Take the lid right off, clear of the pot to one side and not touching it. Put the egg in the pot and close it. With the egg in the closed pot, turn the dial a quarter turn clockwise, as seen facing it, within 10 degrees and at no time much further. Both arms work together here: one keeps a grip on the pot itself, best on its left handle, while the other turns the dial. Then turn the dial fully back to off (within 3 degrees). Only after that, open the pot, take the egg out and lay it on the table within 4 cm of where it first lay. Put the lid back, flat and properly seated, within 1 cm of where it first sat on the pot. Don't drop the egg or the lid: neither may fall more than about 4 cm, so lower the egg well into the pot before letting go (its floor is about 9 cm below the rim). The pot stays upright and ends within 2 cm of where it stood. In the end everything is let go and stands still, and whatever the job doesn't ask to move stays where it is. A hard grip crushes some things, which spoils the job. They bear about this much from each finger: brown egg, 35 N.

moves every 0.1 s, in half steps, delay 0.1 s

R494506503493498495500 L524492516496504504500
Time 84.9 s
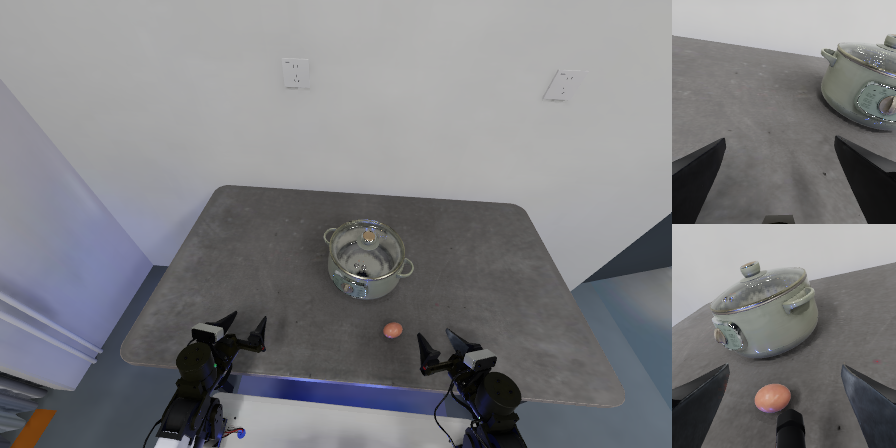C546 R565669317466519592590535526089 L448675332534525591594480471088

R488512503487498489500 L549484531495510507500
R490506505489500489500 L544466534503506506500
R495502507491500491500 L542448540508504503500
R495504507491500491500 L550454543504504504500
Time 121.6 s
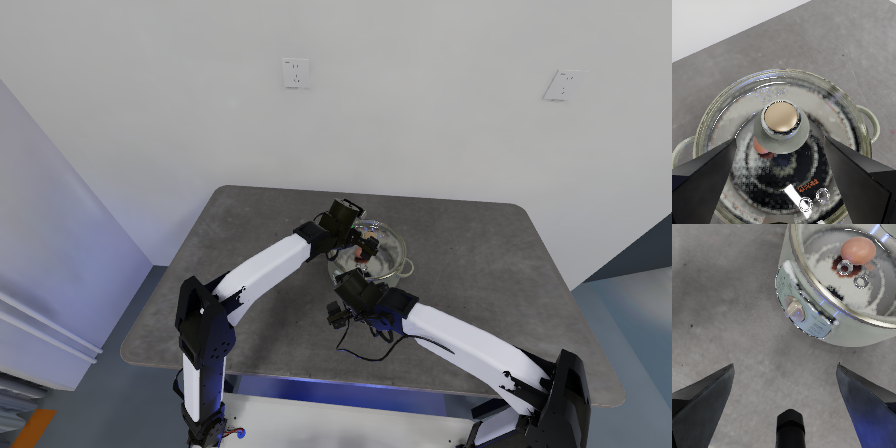C546 R515664334485583554593492537081 L525650379552564556573499432071

L536556537
L534554535
L527536529
L520528522
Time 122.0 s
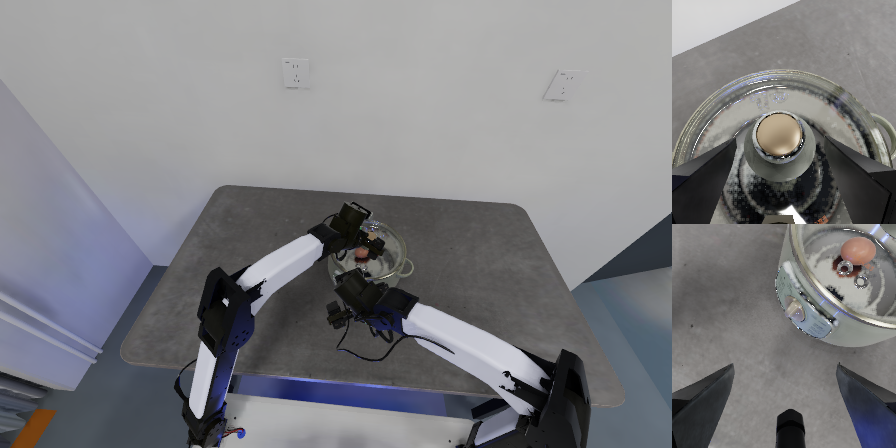C546 R515664334485583554593492537081 L531659385552565555573499432071

L511518513500500500460
L505510506500500500460
L500506502500500500460
L502504502500500500460
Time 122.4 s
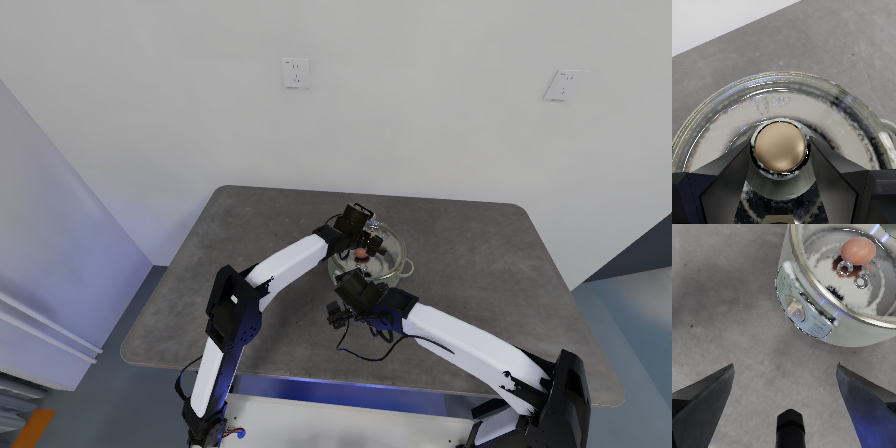C546 R515664334485583554593492537081 L532661387552565556574500432045

L502504502500500500460
L502506502500500500460
L502484502
L502464502
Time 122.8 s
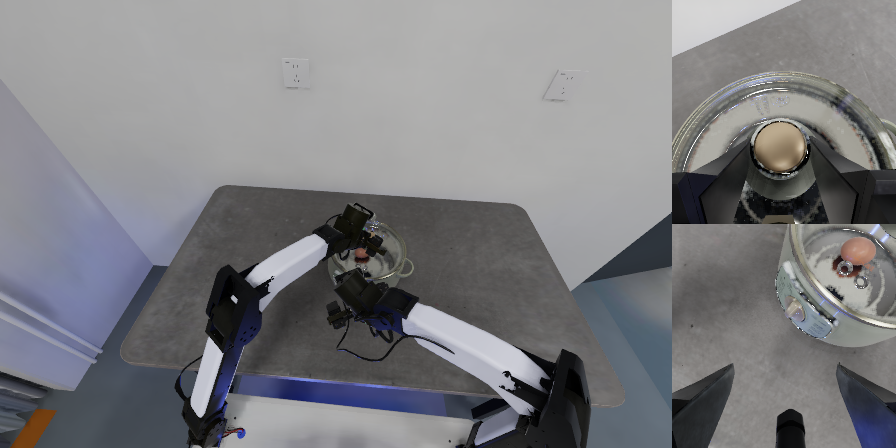C546 R515664334485583554593492537081 L533661387552565556574500432045

L500442500
L500422500
L507428505507500493490
L509446509509500491490
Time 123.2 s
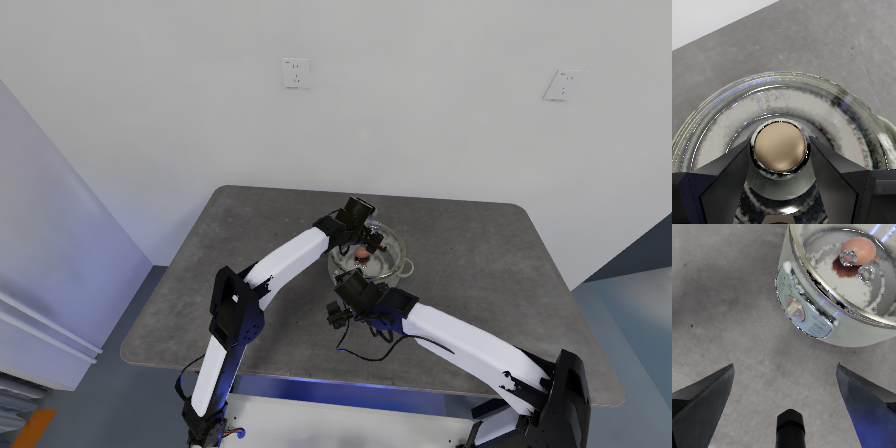C546 R515664334485583554593492537081 L532657386549569553573500432045

L507468507507500493490
L507470505507500493490
L507464507509500491490
L507462509509500491490
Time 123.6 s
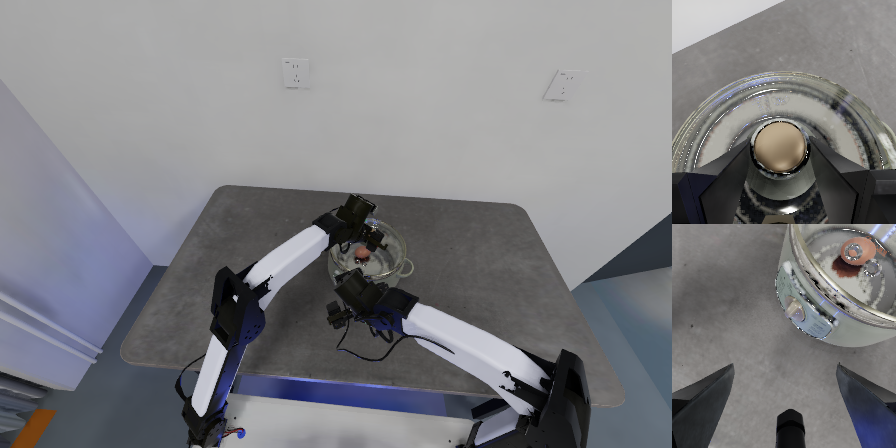C546 R515664334485583554593492537081 L532656386549569553573500432045

L507464507507500491490
L504470504505498493490
L502480504504498496490
L500490502
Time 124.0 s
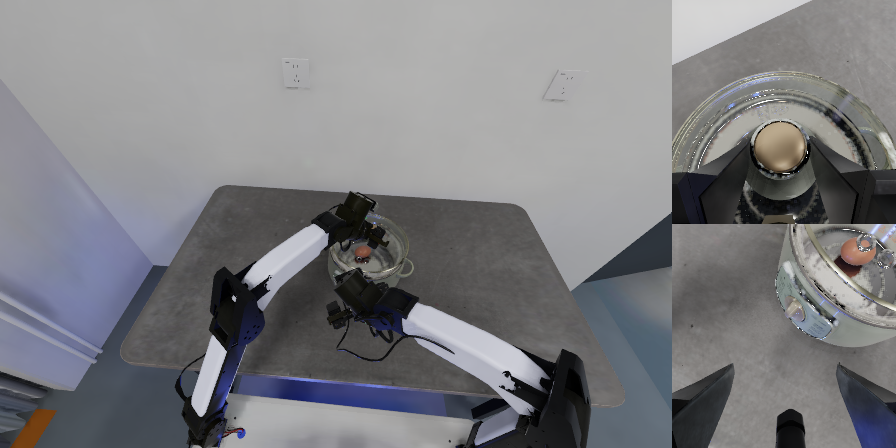C546 R515664334485583554593492537081 L533653387551566555573499432045

hold
hold
hold
L470500503500496500490
L440498504500490500490
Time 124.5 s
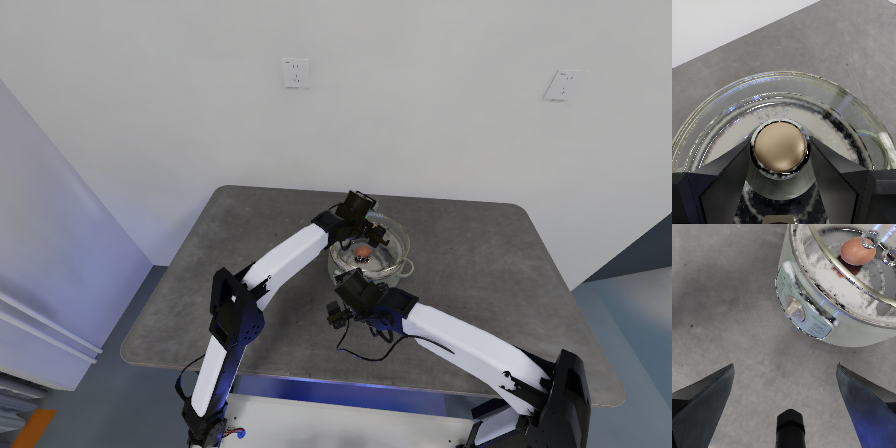C546 R515664334485583554593492537081 L533652387552565555574499432045

L438498506500490500490
L433500513502490502490
L431504509502490500490
L424504505500492500490
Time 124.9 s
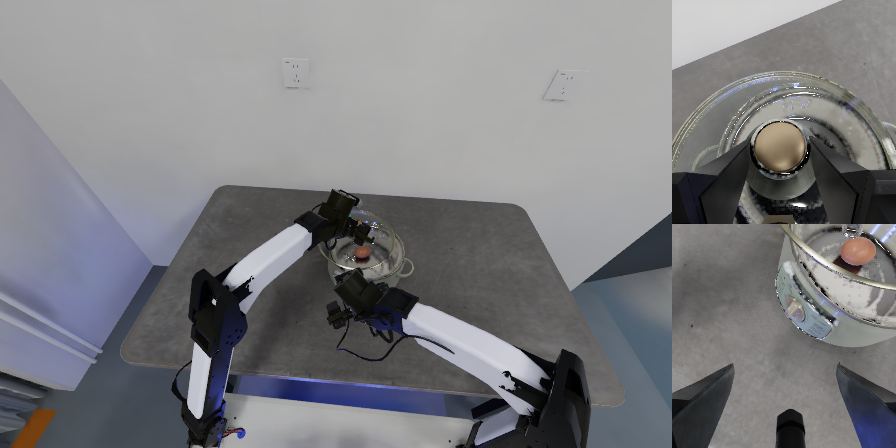C546 R515664334485583554593492537081 L520651388548565559578499438045

L448500505
R508496519 L448500507500496502490
R516492541 L440502504500494502490
R523490552 L424506503500492502490
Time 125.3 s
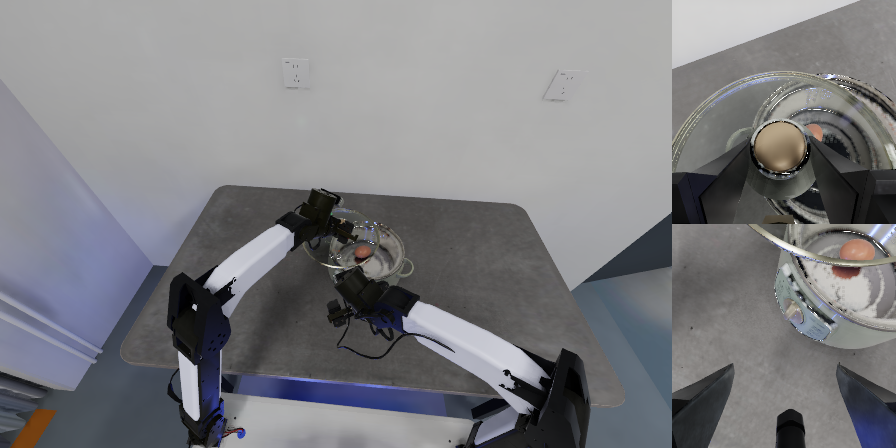C546 R516664336485583554593493536081 L509650389546565561581498441045

R513496535 L444504505500494502490
R514498541 L444502507500494502490
R520498556 L442504502500496500490
R527496570 L424506503500494500490
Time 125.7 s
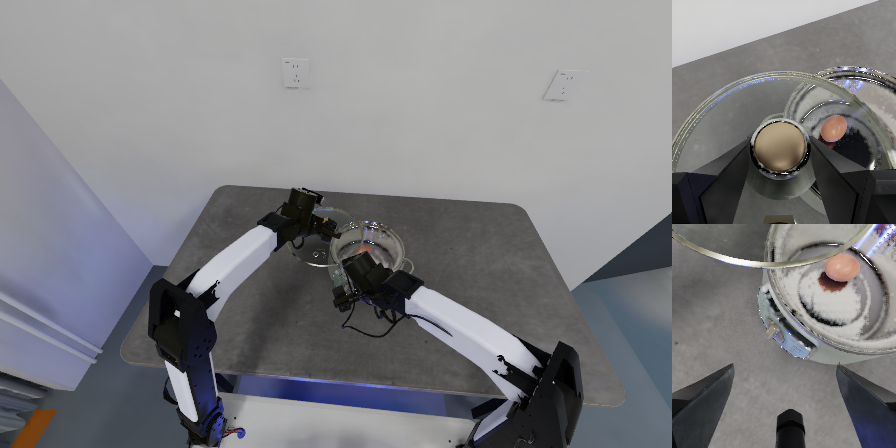C546 R519662345485583554593493536081 L496650390542565564584499446045

R517498547 L446504505
R512504545 L446502507500494502490
R516506557 L444504502498496500490
R523510570 L426506503498494500490
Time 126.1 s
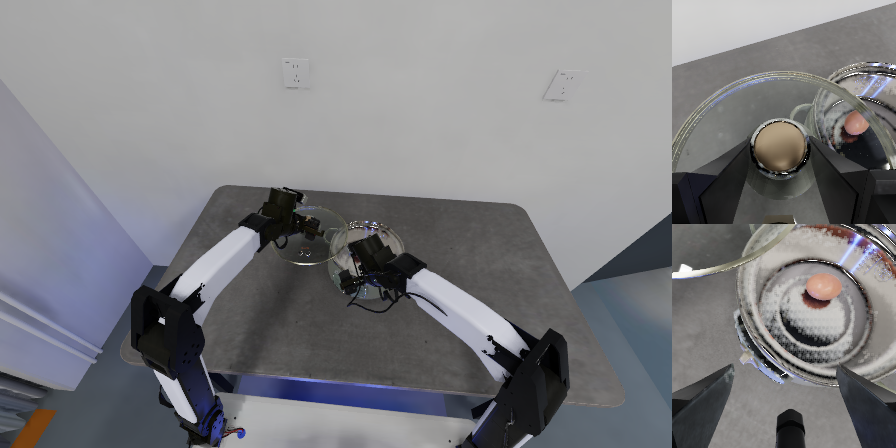C546 R523662356485583554593493536081 L484649391539564566587499451045

R515508549 L444508504
R511516547 L450508503498494502490
R510522557 L452506499498496500490
R514528563 L444504500498494500490
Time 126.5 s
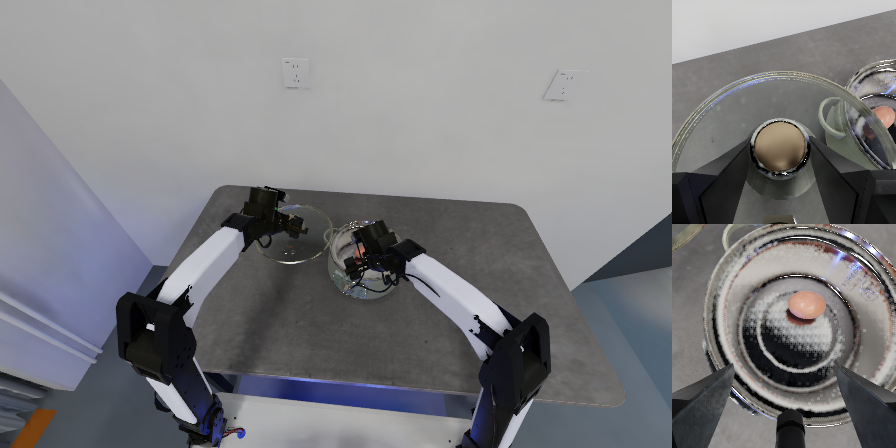C546 R526664367485583554593493536081 L472649392535564568590499456045

R511530555 L444506502498492502490
R507528546 L454510501498492502490
R504528538 L468510497498494502490
R501526530 L474508499498494500490
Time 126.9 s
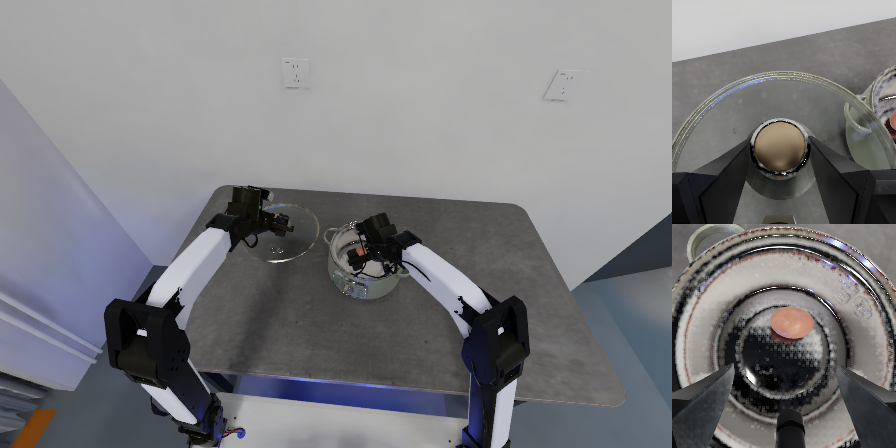C546 R529669377486583554593492536081 L462649393530564571592499462045

R500522524 L478506500498492500490
R500520518 L482506502498492500490
R500518516 L484508500498494500490
R499512510 L490508499
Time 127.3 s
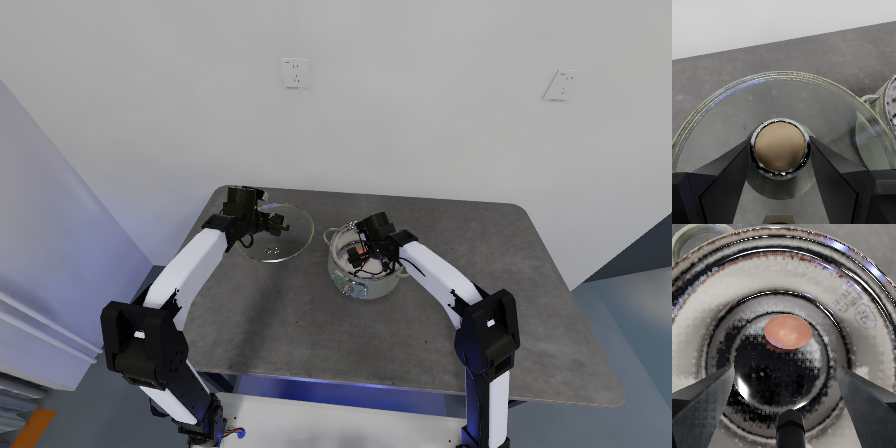C546 R529673381486583554593492536081 L458649393527564572594500466045

R501512508 L494506499
R501512510 L498506500
R501518512 L498506500
R499518512 L498506500
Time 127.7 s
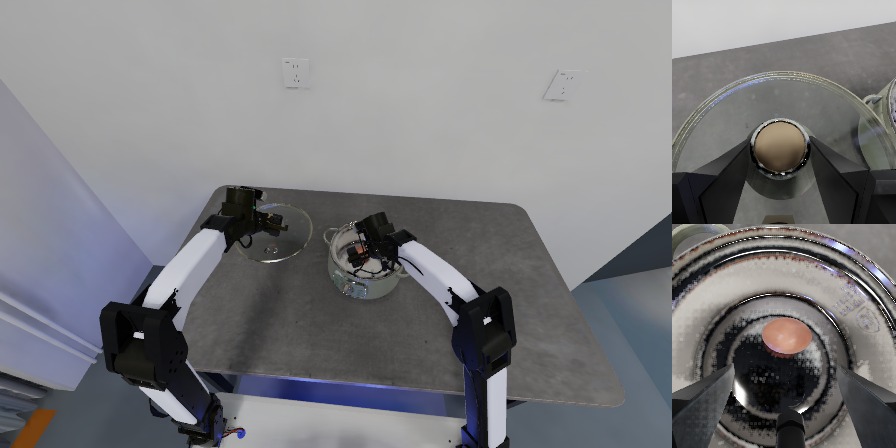C546 R529674382486583554593492536081 L457649393526564572594500467045

R499512508 L498506500
R500508504 L500506500
R500504502 L500506498
R500506502 L500506500
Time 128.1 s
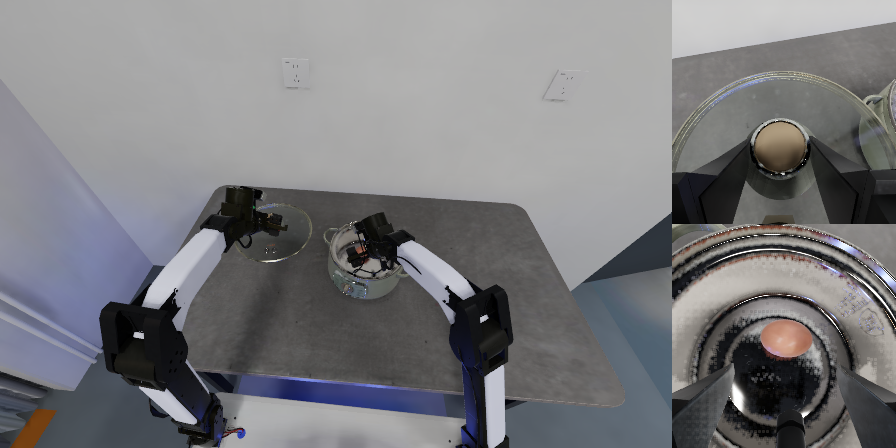C546 R529676383486583554593492536081 L457649393526565572594500467045

R502506502 L500504500
R502506502
R500504502
hold
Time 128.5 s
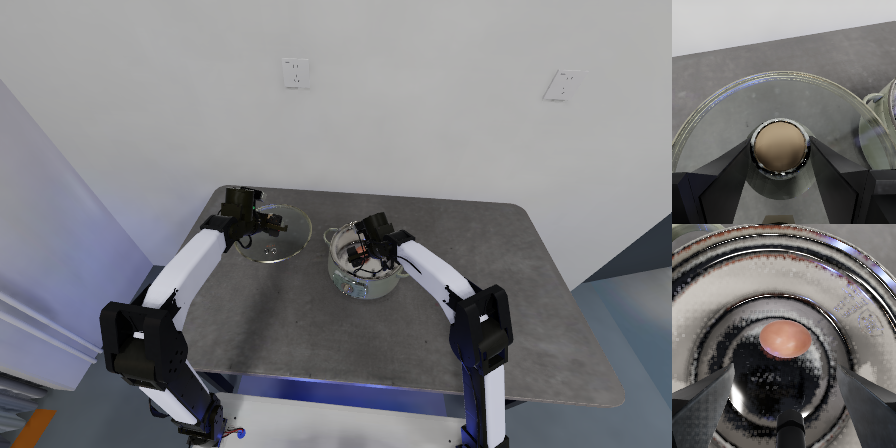C546 R529676383486583554593493536081 L457649393526565572594499467045

hold
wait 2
R496524517
R491546533
R492558539
